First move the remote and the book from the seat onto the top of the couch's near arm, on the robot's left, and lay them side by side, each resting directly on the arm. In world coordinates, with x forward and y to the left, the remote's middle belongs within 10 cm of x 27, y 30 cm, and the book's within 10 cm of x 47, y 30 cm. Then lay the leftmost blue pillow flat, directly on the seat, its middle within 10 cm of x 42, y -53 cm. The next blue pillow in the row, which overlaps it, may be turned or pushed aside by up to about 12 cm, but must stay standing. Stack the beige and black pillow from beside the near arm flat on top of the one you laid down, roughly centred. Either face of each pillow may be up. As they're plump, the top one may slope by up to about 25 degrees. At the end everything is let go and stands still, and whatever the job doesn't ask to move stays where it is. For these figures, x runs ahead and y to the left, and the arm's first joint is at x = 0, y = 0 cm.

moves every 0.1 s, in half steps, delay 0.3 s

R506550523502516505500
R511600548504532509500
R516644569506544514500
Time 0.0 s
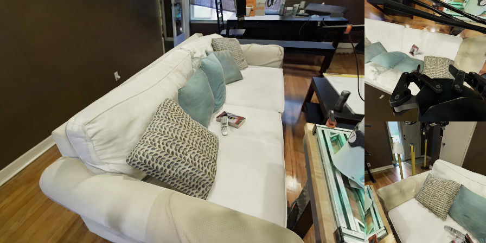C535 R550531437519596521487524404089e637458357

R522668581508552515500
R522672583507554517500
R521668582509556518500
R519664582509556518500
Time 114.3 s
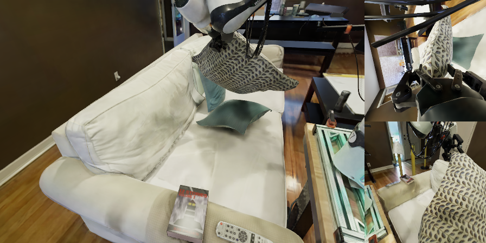C535 R549556474555546569472589463079e608470384

R501608512545502465460
R497594514541502469460
R494582515538502470460
R493574514536504474460
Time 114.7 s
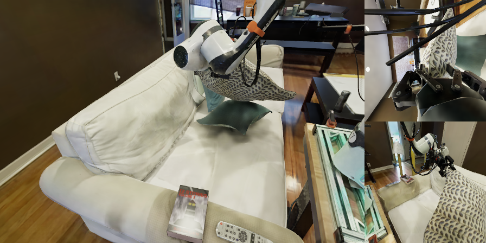C535 R551579473560525576486597479074e595483395

R493572514536504474490
R494572512536504474490
R495576511536504474490
R495572509533504474490
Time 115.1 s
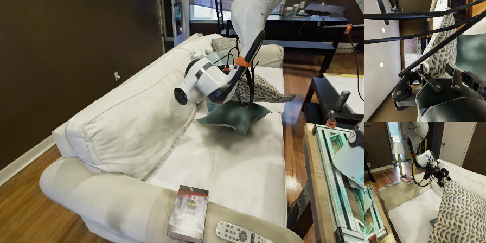C535 R550596473562509578496600492073e583499400

R494570508532504476490
R494562508528502481490
R494556508524502483490
R495552509523502485490
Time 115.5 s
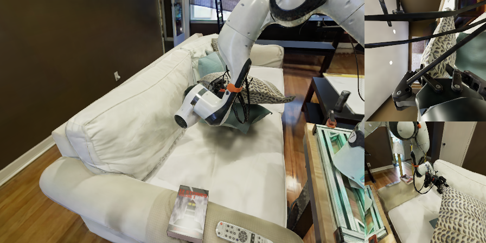C535 R550610473562494578506600503073e573516400

R495552509521502486490
R498554508521502486490
R499556506520502488490
R499540506517502489460
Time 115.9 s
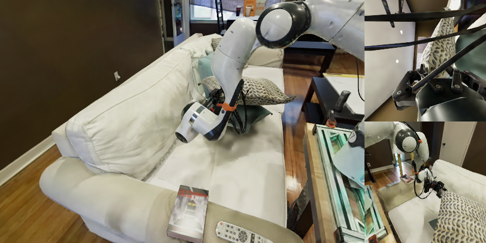C535 R549619472561484578512599511072e568531398

R500524509514502491460
R500506509510502494460
R501496512509502496490
R503492513506502496490
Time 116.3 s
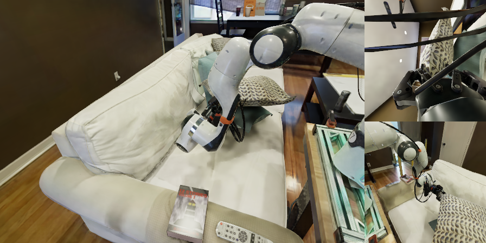C535 R549626472560478577515598516070e566541396

R503492511507502495490
R506494510505502494490
R506494510505502494490
R507494508505502494490
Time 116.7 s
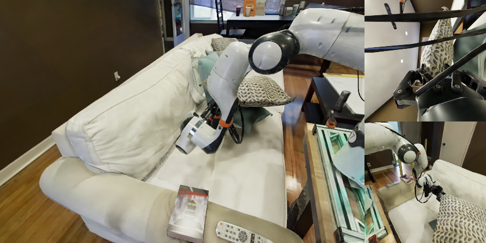C535 R548627472561478576515597517067e566544396

R507494508505502494490
R507494508505502494514
R507494508505502494500
R507494508505502494500
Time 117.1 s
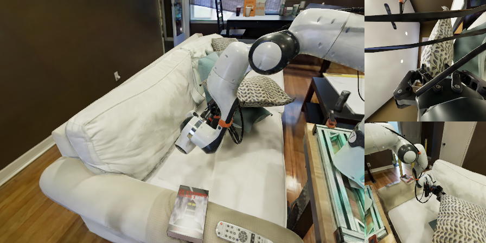C535 R548627472561478576514597517067e566544396

R507494508505502494496
R504494505504500493490
R501498503503500495490
hold
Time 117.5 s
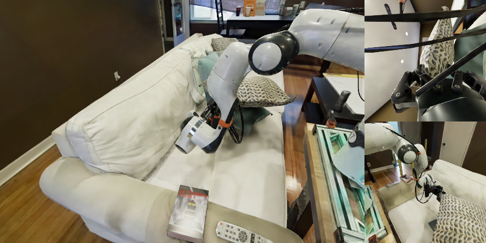C535 R549626473561476575515597519080e566545396

R497496501
R499494502
R499494502
R499494502
